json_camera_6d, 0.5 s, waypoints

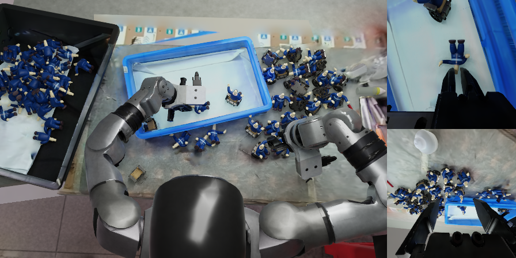R 208 22 799, -8 9 99, -95 30 -10, 63. L -10 -63 949, 47 20 86, -9 98 -18, 11. Camera 899, 0 -31 -95
{"right": {"position": [0.208, 0.022, 0.799], "rotation": [0.307, 0.950, -0.057, -0.948, 0.301, -0.102], "gripper": 0.063}, "left": {"position": [-0.010, -0.063, 0.949], "rotation": [0.878, -0.009, -0.478, -0.089, 0.979, -0.181], "gripper": 0.011}}

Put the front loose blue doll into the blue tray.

{"right": {"position": [0.208, 0.022, 0.799], "rotation": [0.309, 0.949, -0.058, -0.948, 0.302, -0.104], "gripper": 0.064}, "left": {"position": [-0.009, -0.065, 0.948], "rotation": [0.878, -0.008, -0.478, -0.085, 0.981, -0.173], "gripper": 0.000}}
